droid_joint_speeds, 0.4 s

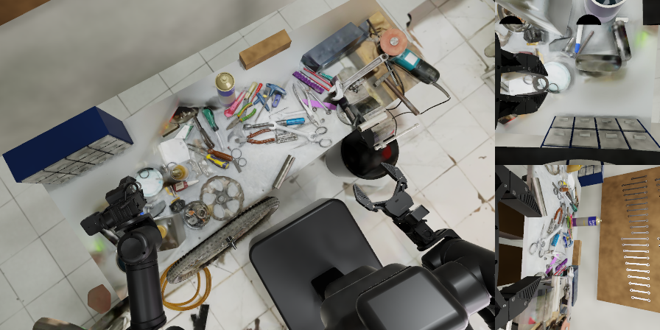R joints 74 -10 -6 -145 -7 -9 3, 268 -241 155, 95 13 -28, 15 -99 3, 108. L joints -67 63 -64 -85 165 -21 72, 589 446 154, 30 0 -95, 95 -1 30, 33. Camera 397 134 1110, 8 -5 -100, -49 -87 0

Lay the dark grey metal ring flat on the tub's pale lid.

[0.00, 0.00, 0.00, 0.00, 0.00, 0.00, 0.00, 0.00, 0.01, -0.26, -0.07, 0.54, -0.09, 0.24, -0.06, 0.74]
